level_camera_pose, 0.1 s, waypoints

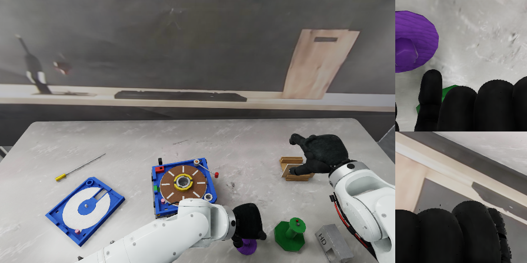R 299 486 392, -36 85 38, -16 34 -92, 67, tips -23 -108 192, -6 -194 204, 2 -129 114, 45 -151 89, 21 -128 75. L 149 676 240, 6 99 -12, 87 1 50, 36, tips -28 137 206, -26 174 194, -16 130 115, -2 131 104, 11 127 98. Camera 711, 0 70 72, 100 -1 0
R575622348464585538484534408067t500500500i500500500m500500500r500500500l500500500 L537669310506599488587501550036t500500500i500500500m500500500r500500500l500500500

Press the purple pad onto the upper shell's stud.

R575622348464585537484534407070t501499500 L537673310506599488587501549039
